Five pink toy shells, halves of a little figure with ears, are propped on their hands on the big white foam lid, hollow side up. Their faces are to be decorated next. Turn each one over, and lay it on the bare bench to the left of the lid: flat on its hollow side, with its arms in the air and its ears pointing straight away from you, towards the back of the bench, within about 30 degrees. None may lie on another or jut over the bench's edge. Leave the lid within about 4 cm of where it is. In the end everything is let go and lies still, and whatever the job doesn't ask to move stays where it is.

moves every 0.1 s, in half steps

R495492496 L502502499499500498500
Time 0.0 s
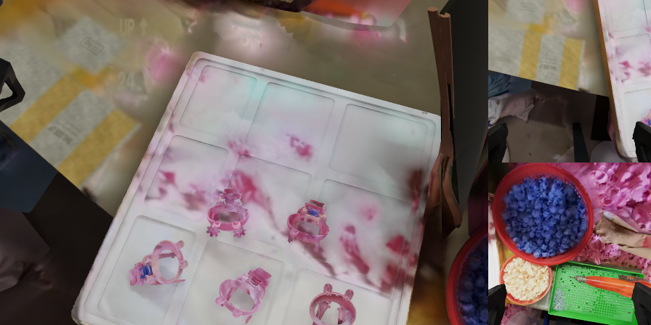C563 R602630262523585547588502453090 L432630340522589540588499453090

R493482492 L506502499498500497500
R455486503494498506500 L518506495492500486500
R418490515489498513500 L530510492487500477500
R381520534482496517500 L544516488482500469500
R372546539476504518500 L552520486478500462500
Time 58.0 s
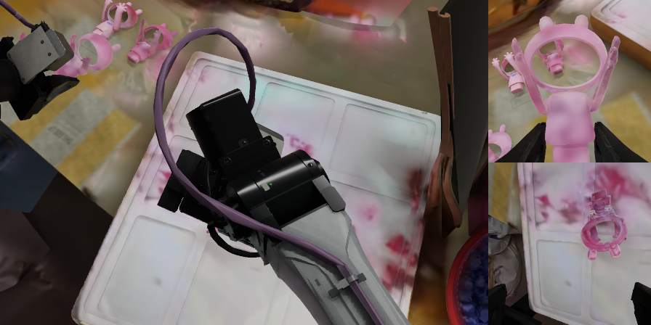C563 R493664316476590536590535473089 L435678378554563556555524420033

R528544496502482435500 L416600543442448499490
R529544497502480435500 L421604536443450498490
R531550501500482440500 L436604521452458497490
R530552504500484447500 L449600511461466497490
R529550506500488461500 L469582499473476497490
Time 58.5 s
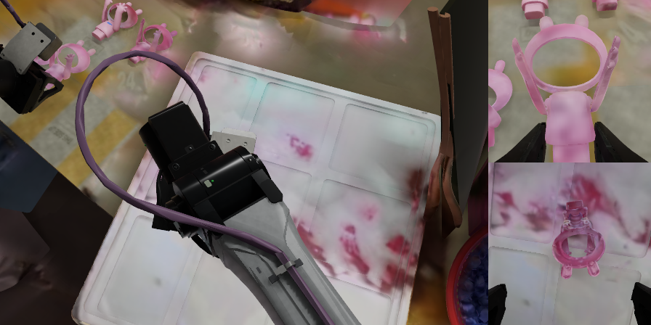C563 R496673317501593536599505485089 L423697385540578549575504434033

R524544509500492472500 L481564495482484497490
R518528508501496481500 L490536499492490498490
R514524504501498486500 L494520501496494498490
R510520501500498488500 L495512499
R509516499499500491500 L497512495
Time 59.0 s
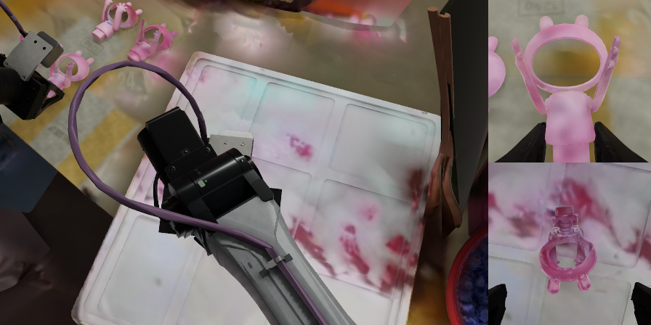C563 R498676318506592538599498488089 L421702386537580548578501437033

R508516498498500492500 L498514492494498497490
R509516495498500492500 L498514492494498497490
R509516495498500492500 L497514490494498497490
R509516495498500492500 L498512492495498499490
R509516495498500492500 L498512492495498499490
R509516495498500492500 L498512492494498497490
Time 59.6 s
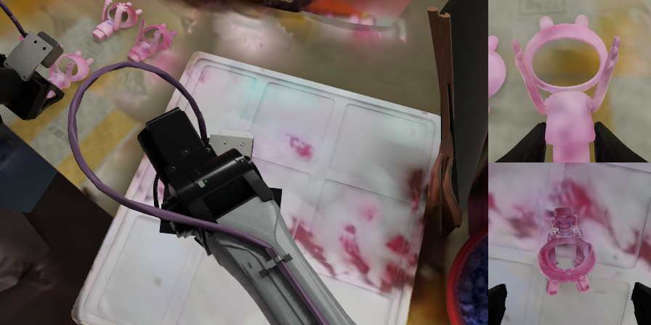C563 R498676318507592538599497488089 L421702386537580548578502437033

R507514496499500494500 L498512492495498496490
R503512498 L498510492495498496490
R502506499 L498510492495498496490
R498502501 L498512489494500497490
L498512489494500497490
L498512489494498497490
L498512489494498497490
L498512489494500497490
L498512489494500497490
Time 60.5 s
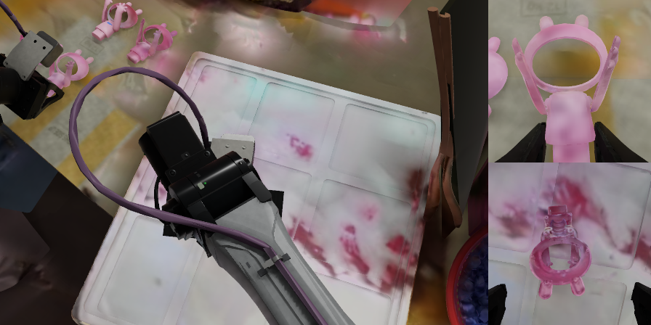C563 R499678318509592537599495488089 L421702386537579548578502437033

L498512489494500497490
L498512489494500497490
L498512489494500497490
L498512489494500497490
L501508490495500496490
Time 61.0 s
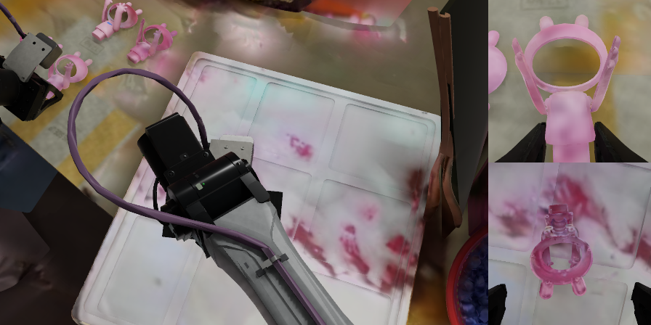C563 R499678318509592537599495488089 L420703386537580547578501438033

L505504493
L506502494
L506502494
R501502502 L506502494498500497525
R499508503500498500500 L506500494498502497525
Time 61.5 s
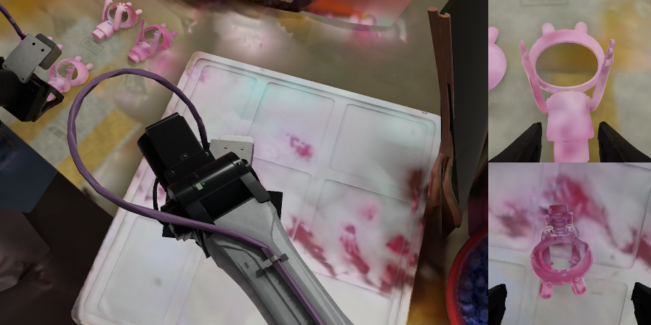C563 R499678318509592537599495488089 L420703386537580547578501438048

R497520511503494501500 L506500494498502497518
R496532516504490500500 L506502494
R496554525507490500500 L504492495
R497564532509492504500 L505484497501500497500
R498560536513494506500 L507450492505504497500
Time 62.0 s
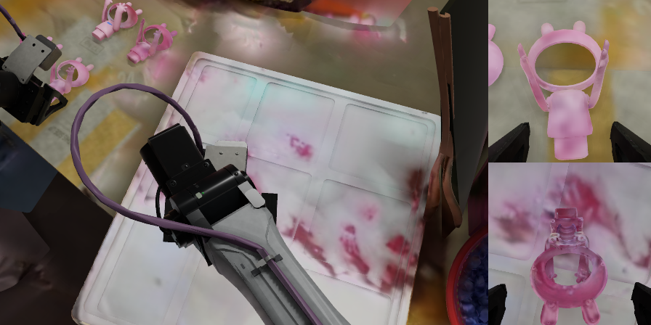C563 R498686320507591540600495493089 L420704385537581546578500438057

R498550536514496508500 L508414491512506497500
R499530531511498507495 L521382476523514496528
R503516526508498507495 L532362463531522494528
R505508520506500506460 L548378443534532492514
R509510511502500503461 L558400432533536490500
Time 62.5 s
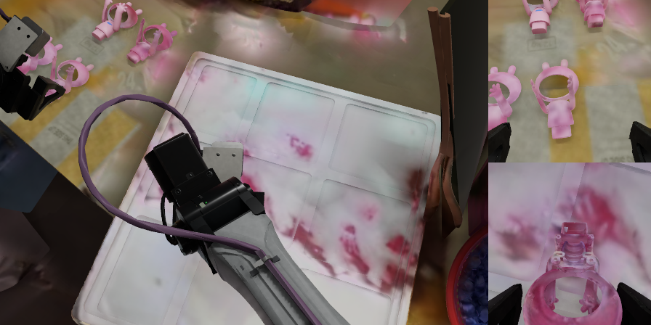C563 R496690324504589545600498495063 L424684380543572554573507432085

R510510506499500503480 L566422425535540489500
R511512503498500501488 L571424427541542490500
R512512500498502501488 L572422429545544490500
R512512500497502502488 L578418430550546490500
R510500501499502503490 L578418430551548489500
